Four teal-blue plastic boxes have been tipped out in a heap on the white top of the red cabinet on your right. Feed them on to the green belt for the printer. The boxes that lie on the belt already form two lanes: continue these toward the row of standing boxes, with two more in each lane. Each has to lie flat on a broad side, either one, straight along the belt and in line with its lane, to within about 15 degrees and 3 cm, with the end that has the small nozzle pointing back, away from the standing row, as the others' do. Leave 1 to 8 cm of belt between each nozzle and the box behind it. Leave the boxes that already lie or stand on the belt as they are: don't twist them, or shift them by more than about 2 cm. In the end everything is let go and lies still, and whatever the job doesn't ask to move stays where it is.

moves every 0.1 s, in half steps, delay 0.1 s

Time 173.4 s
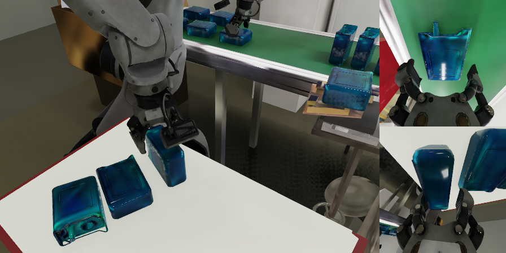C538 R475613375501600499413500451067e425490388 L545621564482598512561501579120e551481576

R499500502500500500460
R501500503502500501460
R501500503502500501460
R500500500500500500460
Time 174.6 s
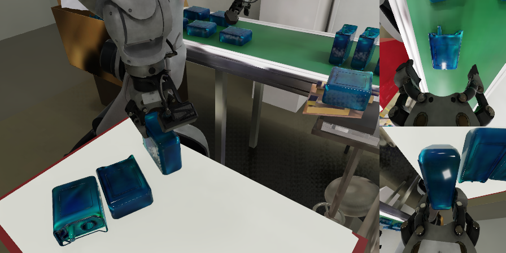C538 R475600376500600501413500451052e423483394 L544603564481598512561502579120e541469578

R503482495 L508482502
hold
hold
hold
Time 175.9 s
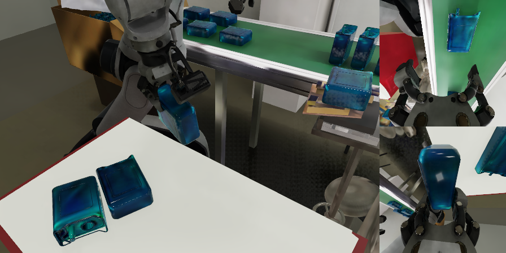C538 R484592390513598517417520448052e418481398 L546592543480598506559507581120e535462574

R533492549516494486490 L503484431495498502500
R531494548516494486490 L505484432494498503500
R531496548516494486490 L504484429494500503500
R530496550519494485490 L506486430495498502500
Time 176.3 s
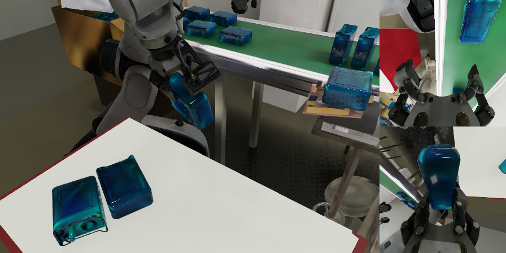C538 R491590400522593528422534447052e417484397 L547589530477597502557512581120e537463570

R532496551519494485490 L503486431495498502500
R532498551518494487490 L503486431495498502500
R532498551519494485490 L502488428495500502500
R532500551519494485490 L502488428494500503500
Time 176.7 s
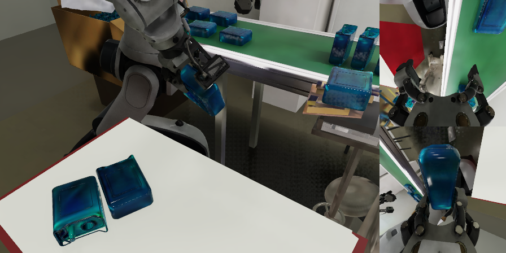C538 R497589410530586541429549450052e417488394 L547586516476597498555516582120e539464564

R530500550517494484490 L501488430494498503500
R532500551517494484490 L503490431494498503500
R532500551519494485490 L501490430494498503500
R532500551519494485490 L501490430495498502500
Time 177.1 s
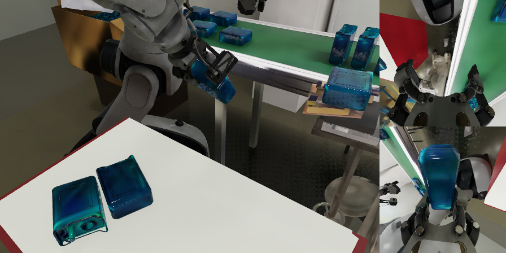C538 R504589420537576553437562454052e418494390 L548583502474596493553521582120e541466558

R533500549519494485490 L499490429495498502500
R533502549518494487490 L499492429494498503500
R532502551518494487490 L499494429494498503500
R529504552518494487490 L499494429495498502500
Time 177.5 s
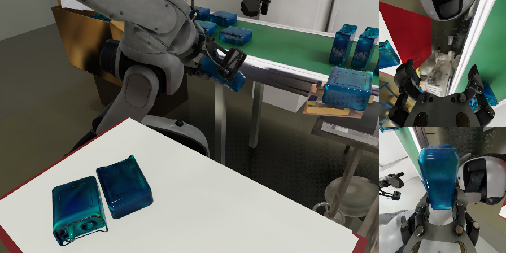C538 R510589430542565563446574459052e421502385 L548582488473595488551525582120e543469551

R530504550518494487490 L498494428495498502500
R530506550518494487490 L498494428494498503500
R530506550518494487490 L498496428495498504500
R530508550516494488490 L496498427496498503500
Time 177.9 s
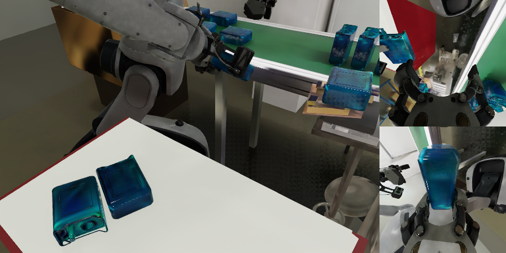C538 R517589439545552573455583467052e425511381 L548580474471595484549529582120e544472544

R530508550516494488490 L494500426495498502500
R519504533511496492490 L496500457e509520482
R514506528509498496490 L497502464496500503500e508520484
R517508527508498493490 L495502459
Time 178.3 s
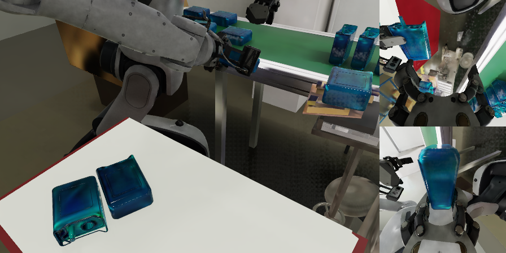C538 R521590446546544577461588473052e429520378 L548580464471594482548531582120e545476537

R517506532508496493490 L492504455496498503500
R510506519506498497490 L494504474
R509506516505498498490 L494506481
R510508515504498497490 L495508479
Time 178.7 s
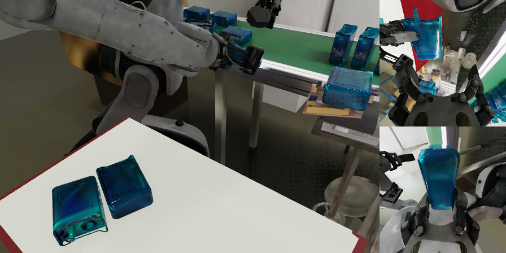C538 R524590451546538580465591477052e432526378 L546581458470593480547533582120e545479534

R509506516 L493508478
R507504513504500497490 L493508483
R504504509 L493506487
R504506509503498499490 L495506488497500501500
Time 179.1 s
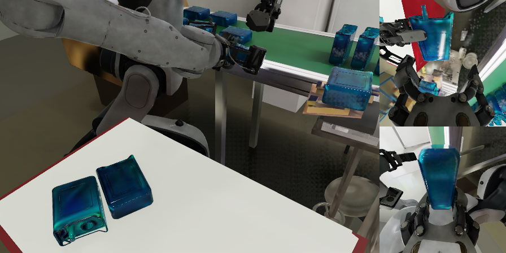C538 R526591453546536581467592478052e433529377 L545582454470593480547533582120e545480531

R504506509 L497504489
R504504509503500499490 L495504488
R505504507502500496490 L496504486
R502504505 L498504492
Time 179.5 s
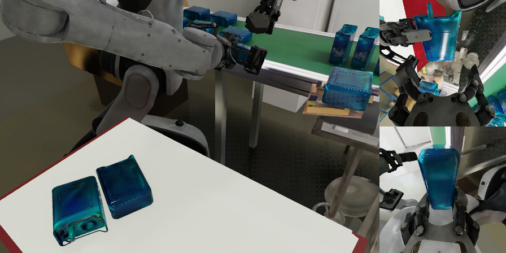C538 R527591455546534582469593479052e434531377 L545583452470593479547534581120e545481530

R499504502 L497502496
hold
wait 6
L498516492499498502500
L497532485499496502500
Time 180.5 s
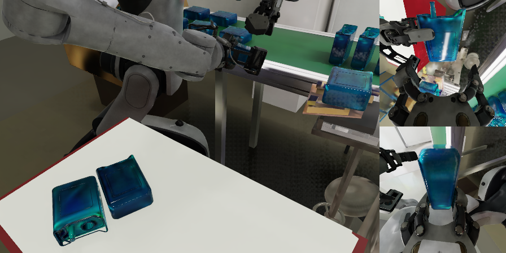C538 R527592455546534582469593480052e435531377 L545584451470593478547534582120e545483529

L488548484
L485556485500498500500
L485550490
L489540494e514534494
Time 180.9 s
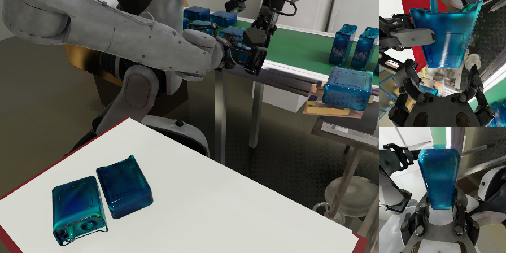C538 R527592455546534582469593480052e435531377 L542594448469593478545535582120e546489526

L495526497e515526501
L494516494
L499506497500498500460
L501502498500500500460
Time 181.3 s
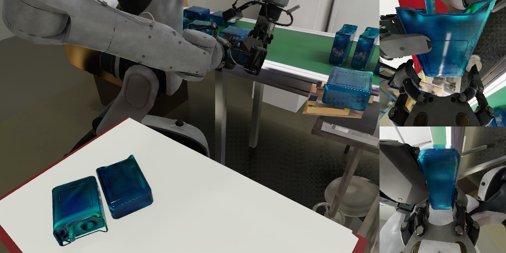C538 R527592455546534582469593480052e435531377 L541598447470593478545535582109e548492525

L500500500500500500460
L500500500500500500460
L500500500500500500460
L500498500500500500460
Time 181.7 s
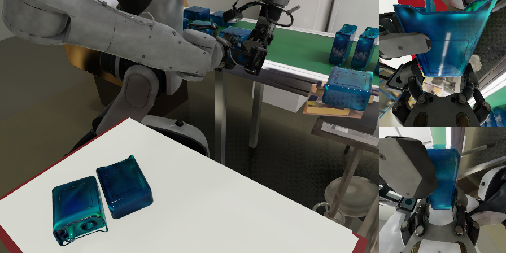C538 R527592455546534582469593480052e435531377 L541598447470593478545535582101e548493525

R502500501500500500532 L500498500
R502500501500500500532 L500500500
R500500500500500500528
R500500500500500500510
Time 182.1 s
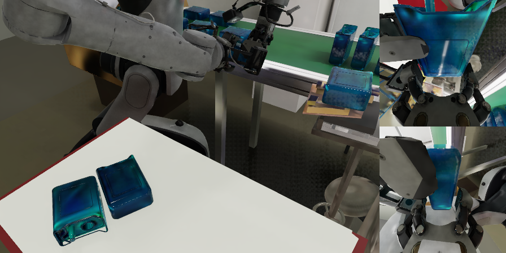C538 R527592455546533582469593480082e435532377 L541598447470593478545535582101e548493525

hold
hold
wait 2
R489492478 L501496503
R477484458 L503494504
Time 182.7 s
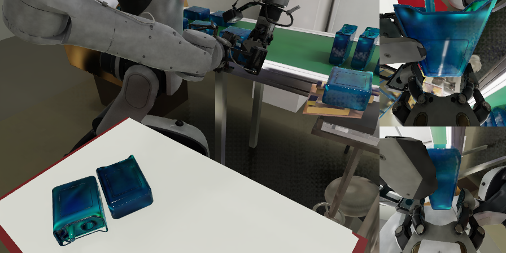C538 R526591454546533583469593480083e434529378 L541598447470593478545534582101e548492526

R470482438495502504500 L512486516
R468482433493504505500 L522478527502502496490
R470480437493504505500 L526476532
R470486437491504509500 L528480537503502495490e509480534
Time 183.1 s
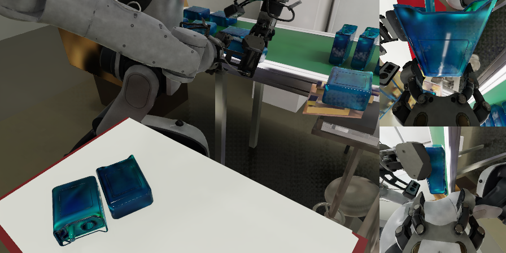C538 R520587442546537581466591478083e429518379 L543594451470593479546533582101e548489529

R473488431488504510500 L532486547e511482538
R475490432486506509500 L527486544502500496490
R475492432485506510491 L529490547503500495490
R472492430484506512491 L530494550503502495490
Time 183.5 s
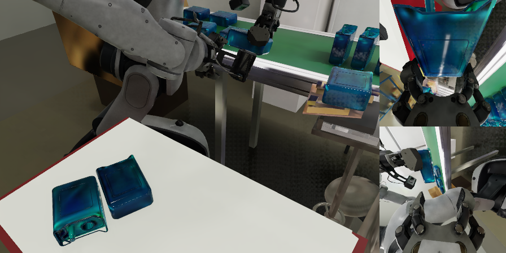C538 R514586430545546577459587472081e424508382 L548592460473594481548531582101e550485535

R475492432485506510493 L531496548503502495490
R475494432485506510489 L528496549505502496490
R474494429484506512490e494450520 L528496549506502494490
R475494432484508512493e497454519 L528498549504500493490
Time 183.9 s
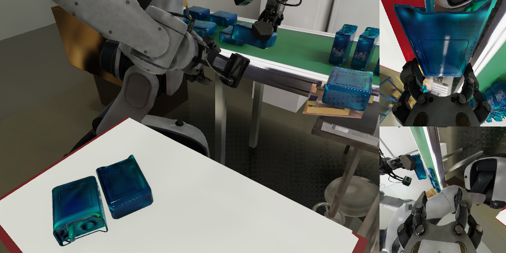C538 R508584417543557570451580465067e422500385 L554591469476596483550527582101e550482540

R471498432484506512489 L526500548503500495490
R469498431484506512490 L529500552503502495490
R473498431484506512493 L528500549503502495490
R474498434484506514489 L526502548505500496490
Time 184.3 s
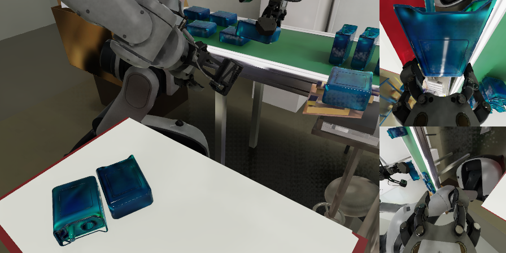C538 R503584404541568562443571459057e421493389 L559591479479597485552524582101e550479545

R474500434484506514490 L526504548505500496490
R472500433484506512484 L527504551504502493490
R472500433484506512489 L527504551504502493490
R472500433484508514484 L525504550503502495490
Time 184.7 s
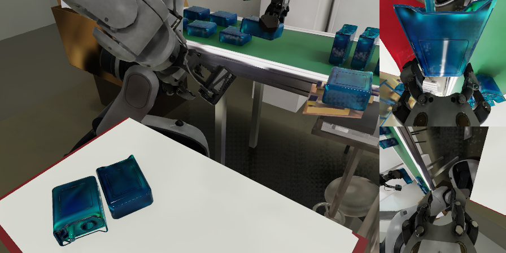C538 R497584391536577552435561455039e421489391 L564592488483598488554519582101e550477550

R472502433484506514489 L526506548505500496490
R470502434484506514484 L528508549506500494490
R472504433484506514489e513482505 L527508551504502493490
R472504433484506514484 L525508550503502495490
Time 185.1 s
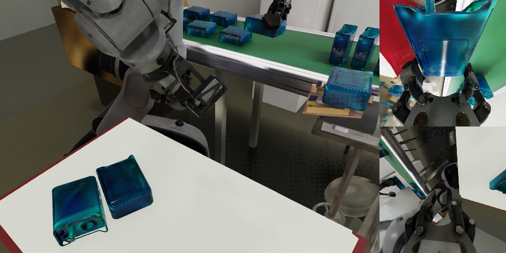C538 R492585378531586541428549451021e422487391 L569593497487599491556515581101e549476554

R471506435484506514489 L525508550503500495490
R471506435484506512483 L525510550503500495490
R471508435484506512489 L525510550505502496490
R471510435484506514500 L525512550505502496490
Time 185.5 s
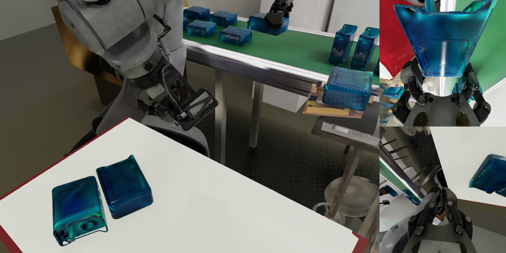C538 R486586365524592530422536450000e425485391 L573595507490599493558512581101e549475558

R473512436486506513500 L525512550503500495490
R475514437486506513500 L525514550503500495490
R473516436486506513500 L524514549505500496490
R474520438485506510500 L524516549505500496490
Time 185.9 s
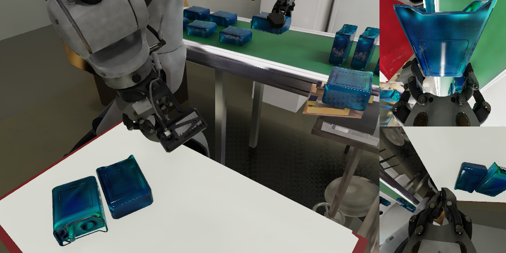C538 R480589352516597519417523450000e428486389 L578598516493600496559508580101e550476562

R474522438485506510500 L522520548503502495490
R475528441487504511500 L522524548503502495490
R478532443489504512500 L520526547505500496490
R487522468494504506500 L511516531
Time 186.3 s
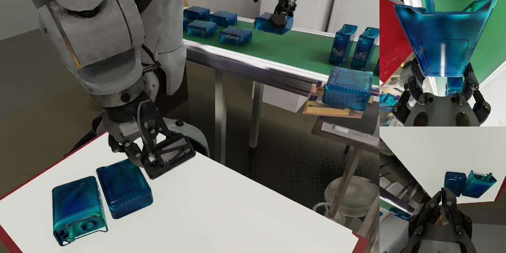C538 R475593339508599509414512451000e430489387 L583602525497600498560504580101e550477564

R490524476495502504500 L509518525
R488528471493502505500 L512520524501502498490
R487532473492504507500 L512524529
R494520486 L507514517
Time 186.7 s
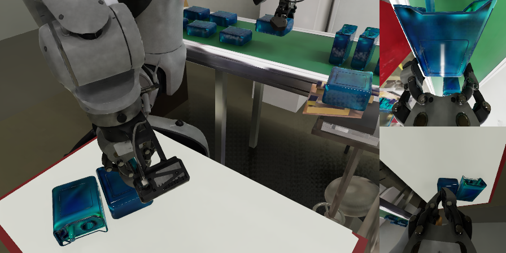C538 R472598334505600504412506452000e432492384 L585605529498600498561503579101e551478565

R498518495 L505514512503500499490
R499520493496500503500 L504516509
R498522495 L502518510
R499518497498502504500 L502514510
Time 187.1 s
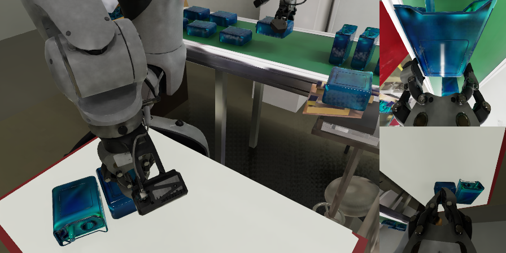C538 R472602332503600502412504453000e433494383 L585607530498600499561502579101e552480565

R499516497 L502512508501500498490
R501512498 L502510508
R499512497497500501500 L502510510
R499512497 L502510508
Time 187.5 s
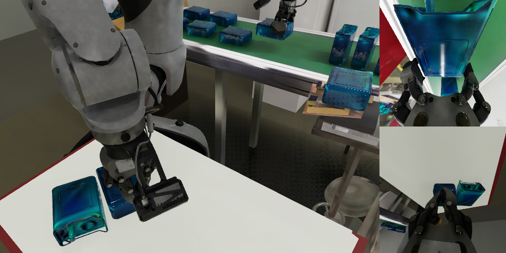C538 R472604331502600500411502454000e433496382 L586609531499600499561501579101e553481565

R498512499 L502510508
R500508500 L502508505
R500504500 L500506504
L500502504
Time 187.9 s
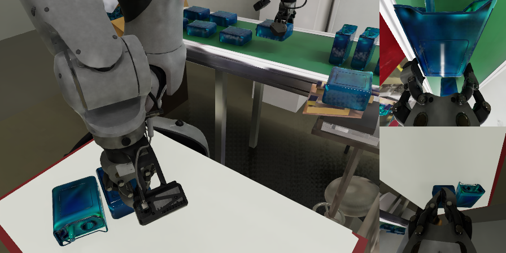C538 R472606331501600500411501454000e433497382 L586610531499600499561501579101e553482564

L500502504
L500502504
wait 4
R500520500 L501516498
R497540501499500502500 L503530499498500499490
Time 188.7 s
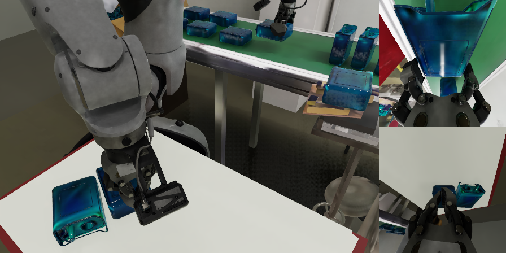C538 R472607331502600500412501453000e433499381 L586611532499600499561501579101e554483564

R499560502 L500542500
R501568503 L500548500
R501560503 L498544499
R499550502 L499536497
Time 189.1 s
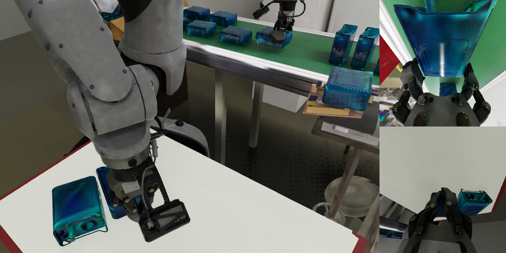C538 R471619332501600500412500453000e434505379 L586620532500600499561501579101e556488563

R501530498 L500522496
R502520501 L500514496
R494508511 L500504496
R487502525 L500500496
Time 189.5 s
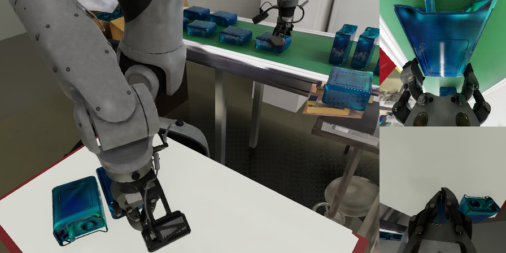C538 R471624332501600500411501454000e434508378 L586623532499600499561501579101e558491562

R479498534 L502498496498500499521
R478496536 L502498496498500499521
R477496540 L500498496498500499518
R475496543
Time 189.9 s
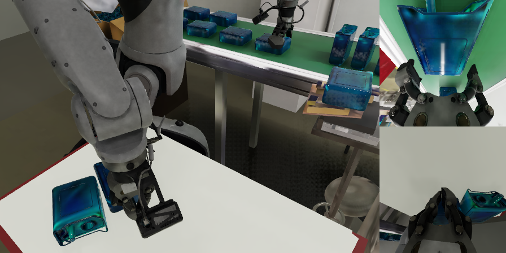C538 R467624340501600500411501454000e433503380 L586623532500600498561502579120e558491562

R475496543
R474498545
R487480525 L502484501
R498464504 L500468500
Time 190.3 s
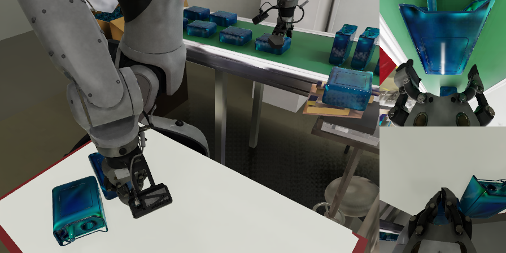C538 R463623348500600500412500453000e433496383 L586622532500600498561502579120e557489563

R504432493500500500540 L502446501
R501408498502500501540 L502432501
R488424514504500502540 L504424502
R476450532507500504540 L502422501
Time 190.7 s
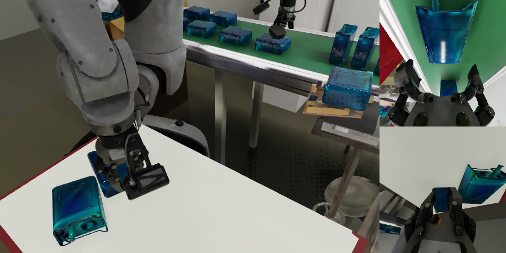C538 R462609348500600502412501453041e433487387 L586610531500600498561502579120e553482565

R478476533507502504540 L501446503
R477482535506502506540 L502478501
R469482549511500506540 L498498504
R477488535507500504537 L498502504
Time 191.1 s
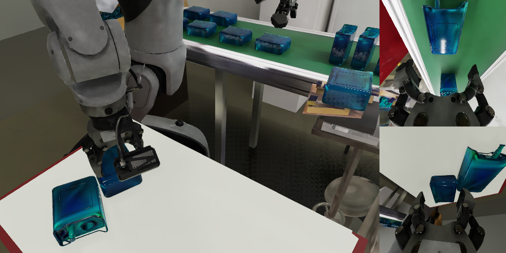C538 R457605357496600509412501453097e432481391 L587603531501600498561502579120e550477567

R479492530505500503523 L498502504
R478494536507500504509 L498502504
R477494540509502505500 L498502504
R488496523
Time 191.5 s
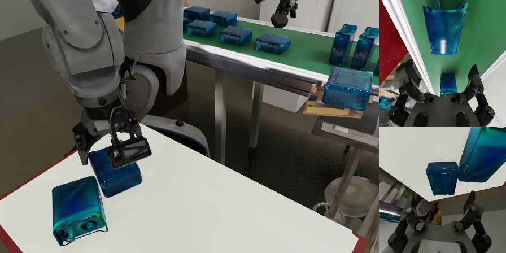C538 R453604364493599513411500454119e432479393 L586603532500600498561502579120e550477567

R491500518504500502500
R491502518
R489504517504500502500
R491502513
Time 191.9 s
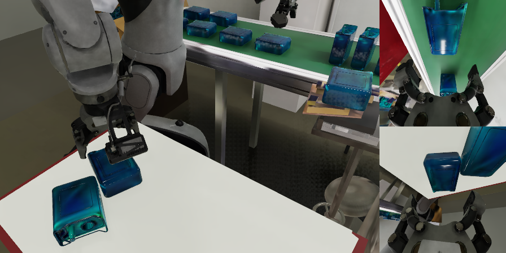C538 R451605367492598516411500454119e432478394 L586603532500600498561502579120e550477567

R492502511
R492502511
R494500508502500501500
R495500509
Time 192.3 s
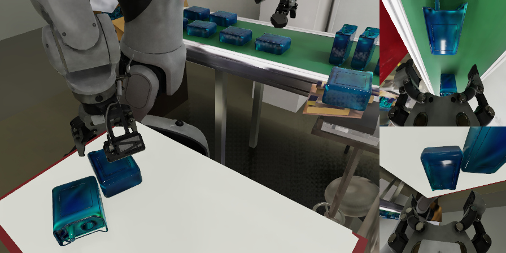C538 R449605370492598517411500454119e432477394 L586603532500600498561502579120e550477567

R495502509
R496502507
hold
hold
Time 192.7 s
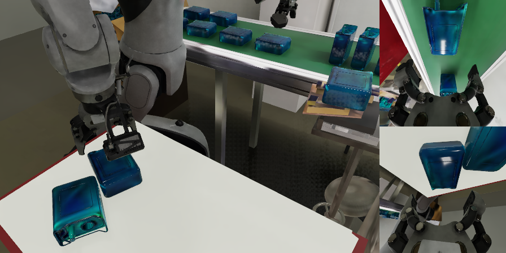C538 R449606371491598517411500454119e432478394 L586603532500600498561502579120e550477567

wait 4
R494518503502496501500
R486536509502492501500
R485556515502494501500
R486566518502496501500
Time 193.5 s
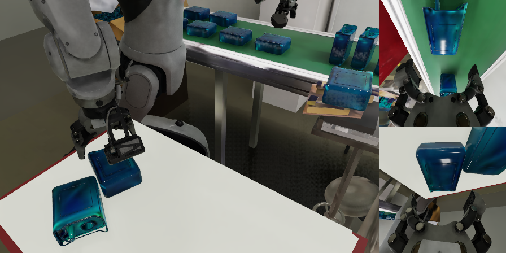C538 R447612372491598516413500450119e432481391 L586603532500600498561502579120e550477567

R489560517
R491550513
R494532508
R496520507
